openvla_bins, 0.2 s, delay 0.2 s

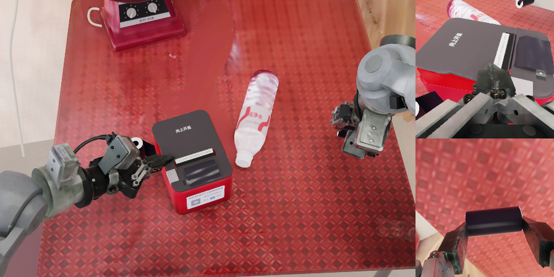R 290 -13 1022, 9 24 97, -96 -24 15, 58. L -66 37 932, 75 -21 63, 56 70 -44, 0. Camera 914, 0 -53 -85

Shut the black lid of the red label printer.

128 130 132 128 128 128 133 128 129 129 128 128 128 0
